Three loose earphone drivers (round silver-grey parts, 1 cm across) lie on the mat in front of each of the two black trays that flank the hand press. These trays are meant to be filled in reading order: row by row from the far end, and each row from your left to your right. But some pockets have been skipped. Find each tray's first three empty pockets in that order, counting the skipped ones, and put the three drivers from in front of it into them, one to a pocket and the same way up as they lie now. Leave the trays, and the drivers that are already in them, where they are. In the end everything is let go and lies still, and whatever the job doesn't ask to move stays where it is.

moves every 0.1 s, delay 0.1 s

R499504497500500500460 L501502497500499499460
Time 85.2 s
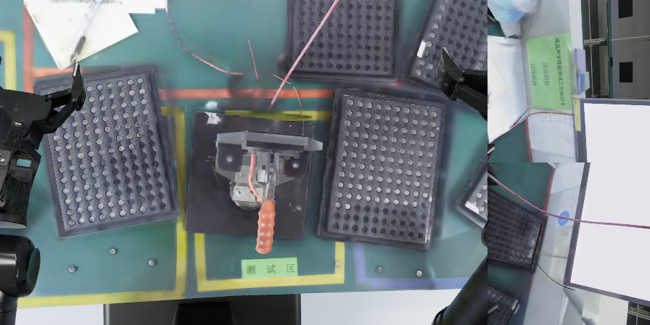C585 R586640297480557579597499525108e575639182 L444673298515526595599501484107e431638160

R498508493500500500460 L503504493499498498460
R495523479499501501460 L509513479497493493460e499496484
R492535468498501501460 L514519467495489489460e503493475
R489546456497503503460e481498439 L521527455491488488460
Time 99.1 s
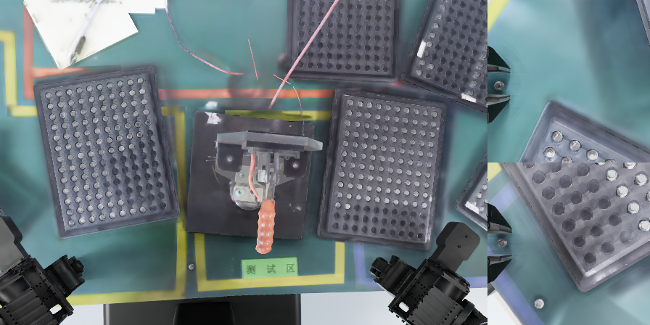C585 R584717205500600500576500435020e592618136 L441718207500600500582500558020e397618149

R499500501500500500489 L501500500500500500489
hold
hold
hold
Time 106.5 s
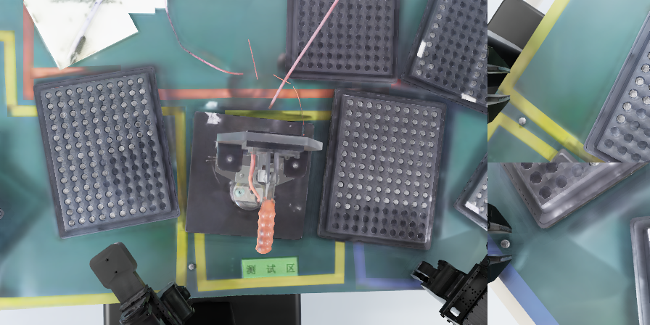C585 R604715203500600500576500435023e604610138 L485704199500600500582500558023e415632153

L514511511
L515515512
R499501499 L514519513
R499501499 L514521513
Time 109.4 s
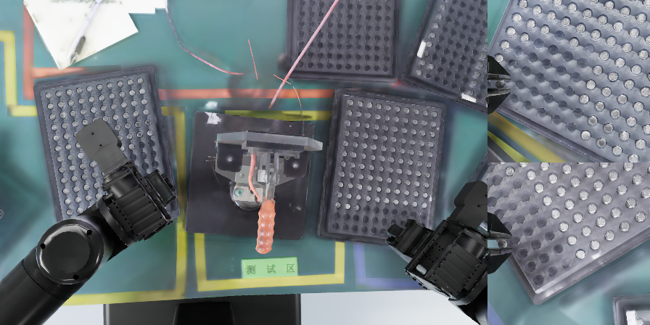C585 R586709222501600499576499435009e600621149 L478711244500600499583500556008e420637184

R472500532 L487503551
R480503523 L489505537
R486505516 L492506525
R495505508 L497506512e497495514
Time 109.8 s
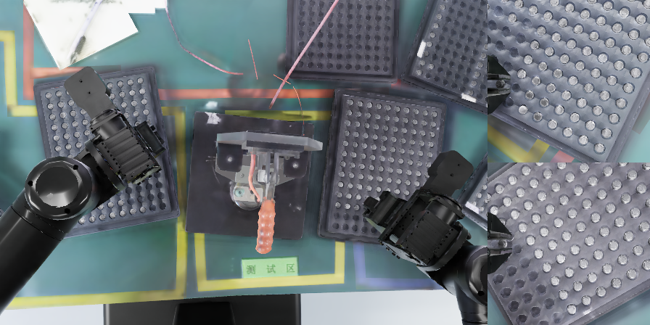C585 R577710233500600500576500436009e595628157 L474713261500600500582500557008e422636196

R498503503 L499504505e495496509
L498502502
Re505497501
Re505497501
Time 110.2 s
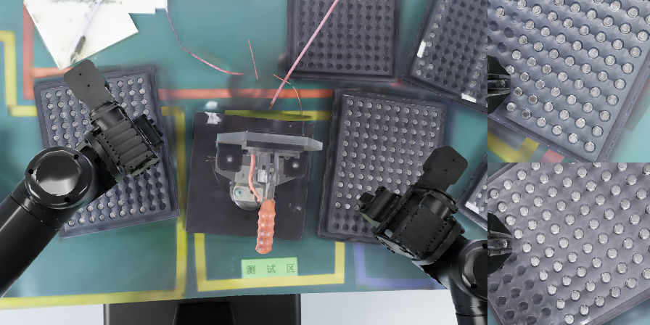C585 R576712234500600500576500435009e595629159 L474715263500600500582500557008e422635199

hold
hold
hold
hold
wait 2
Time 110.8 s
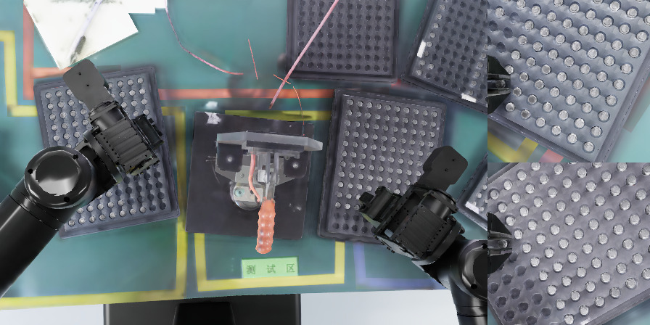C585 R576711234500600500576500436009e595628159 L473715263500600500582500557008e422635200

hold
hold
R500500500500500500516 L500500500500500500516
R500500500500500500516 L500500500500500500516
R500500500500500500512 L500500500500500500513
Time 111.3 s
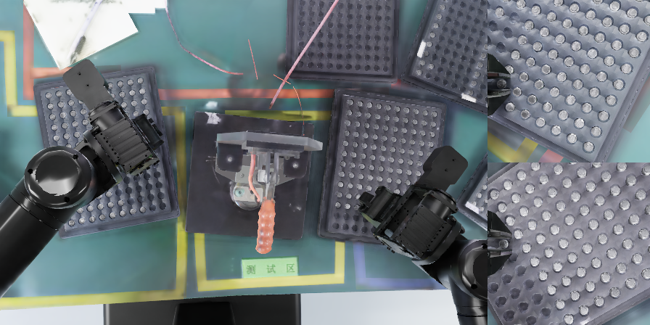C585 R576711234500600500576500436021e596628159 L473715263500600500582500557020e422635200

hold
hold
hold
hold
